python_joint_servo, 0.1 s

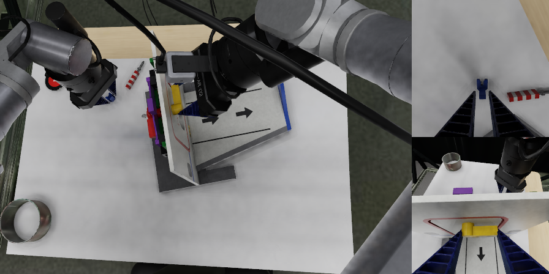R joints -80 -57 98 -80 26 -45 -12, 367 -63 210, -15 74 -65, 98 20 0, 55. L joints -56 12 -28 -32 33 70 15, 433 154 22, 3 5 -100, 81 -59 -1, 23. Camera 155 -203 856, 21 13 -97, 3 -99 -13
right.servo_j([-1.403, -0.997, 1.716, -1.395, 0.458, -0.792, -0.205])
right.gripper.move(0.055)
left.servo_j([-0.971, 0.211, -0.491, -0.556, 0.578, 1.223, 0.265])
left.gripper.move(0.023)

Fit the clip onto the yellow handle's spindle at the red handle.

right.gripper.move(0.014)
left.servo_j([-0.969, 0.210, -0.488, -0.559, 0.579, 1.224, 0.264])
left.gripper.move(0.019)
